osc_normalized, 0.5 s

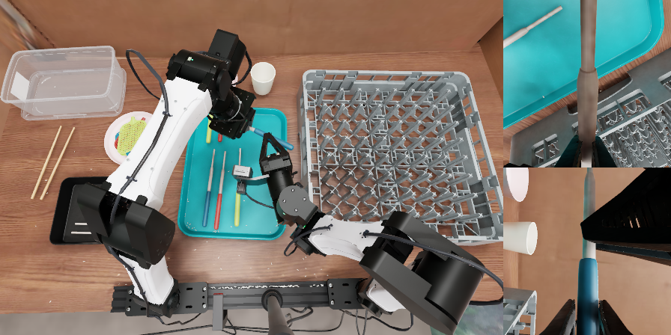R 348 -8 203, 98 20 3, -5 11 99, 13. L 382 42 209, 10 -34 -93, 84 -48 26, 8. Camera 70 35 793, 33 0 -94, -2 -100 -1

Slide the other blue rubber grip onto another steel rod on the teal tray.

[0.003, 0.004, 0.001, -0.001, -0.001, -0.015, 0.34, -0.008, -0.006, 0.003, -0.003, 0.002, -0.007, 1.00]
